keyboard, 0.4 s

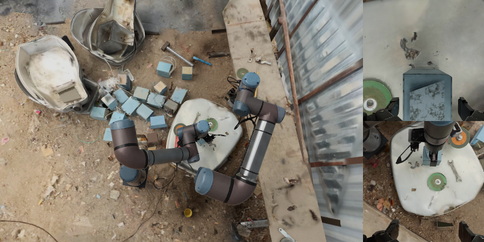R 314 1191 468, 0 100 -1, -61 1 79, 88. L 137 1525 362, 4 100 5, -79 6 -61, 87. Camera 1615, 0 95 30, 100 0 0

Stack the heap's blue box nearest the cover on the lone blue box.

R> x1 L> a45 r57 w25
